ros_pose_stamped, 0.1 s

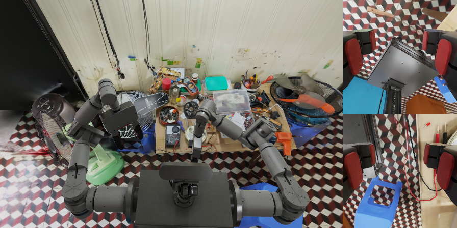R 343 -90 35, -5 0 -100, 99 -11 -5, 106. L 377 304 173, -16 -10 -98, 51 -86 0, 106. Camera -133 34 1333, 52 2 -85, 3 -100 -1
right_pose: {position: {x: 0.3429, y: -0.0901, z: 0.0349}, orientation: {x: -0.743, y: -0.669, z: 0.020, w: 0.018}}
right_gripper: {position: 0.1060}
left_pose: {position: {x: 0.3773, y: 0.3039, z: 0.1733}, orientation: {x: 0.961, y: 0.262, z: -0.089, w: 0.027}}
left_gripper: {position: 0.1060}

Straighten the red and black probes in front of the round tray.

right_pose: {position: {x: 0.3465, y: -0.0894, z: 0.0354}, orientation: {x: -0.744, y: -0.668, z: 0.015, w: 0.014}}
left_pose: {position: {x: 0.3772, y: 0.3040, z: 0.1732}, orientation: {x: 0.961, y: 0.262, z: -0.089, w: 0.026}}
